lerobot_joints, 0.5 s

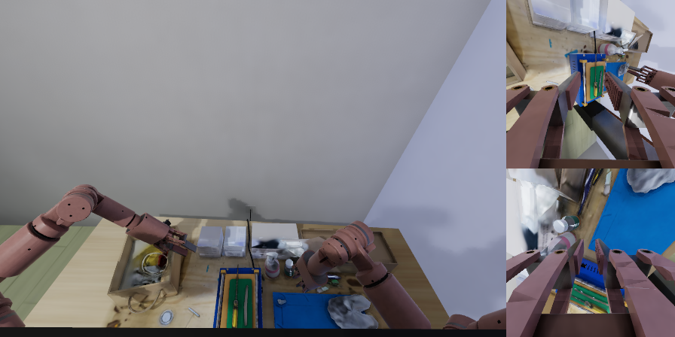R joints -85 103 72 -106 -7 98 101, 345 -153 174, 21 7 -98, -92 -34 -22, 18. L joints -97 -74 111 -120 -52 84 -51, 394 213 284, 0 -61 -79, 1 -79 61, 36. Torso joints 352. Base. Camera 57 -1 908, 77 0 -64, 0 -100 0
{"right_j1.pos": -85.5, "right_j2.pos": 103.3, "right_j3.pos": 71.6, "right_j4.pos": -106.2, "right_j5.pos": -6.6, "right_j6.pos": 97.6, "right_j7.pos": 100.8, "right_grip.pos": 22, "left_j1.pos": -96.6, "left_j2.pos": -74.1, "left_j3.pos": 111.1, "left_j4.pos": -120.3, "left_j5.pos": -51.8, "left_j6.pos": 83.7, "left_j7.pos": -51.1, "left_grip.pos": 44, "t1.pos": 351.9, "forward.pos": 0.0, "left.pos": 0.0, "turn_left.pos": 0.0}

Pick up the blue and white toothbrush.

{"right_j1.pos": -89.6, "right_j2.pos": 104.8, "right_j3.pos": 85.6, "right_j4.pos": -96.5, "right_j5.pos": -11.7, "right_j6.pos": 82.4, "right_j7.pos": 113.7, "right_grip.pos": 21, "left_j1.pos": -96.6, "left_j2.pos": -74.1, "left_j3.pos": 111.1, "left_j4.pos": -120.3, "left_j5.pos": -51.8, "left_j6.pos": 83.7, "left_j7.pos": -51.1, "left_grip.pos": 44, "t1.pos": 351.9, "forward.pos": 0.0, "left.pos": 0.0, "turn_left.pos": 0.0}
